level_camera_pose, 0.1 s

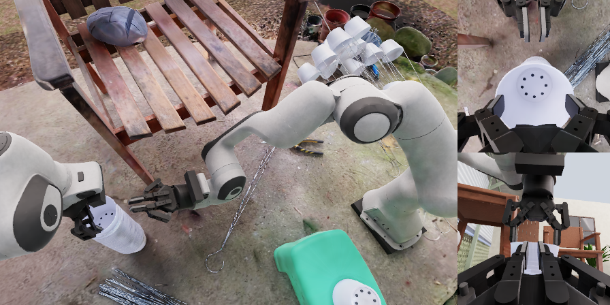R -244 660 199, -81 -49 -33, -35 -5 94, 14. L -334 634 167, 1 100 -1, 34 -2 -94, 80. Camera 969, 0 88 48, 100 0 0
R439665300419451467465495594014 L417658292501600499534498406080

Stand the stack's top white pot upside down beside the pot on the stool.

R439666299419450468465495594014 L416659291501600499534499406080
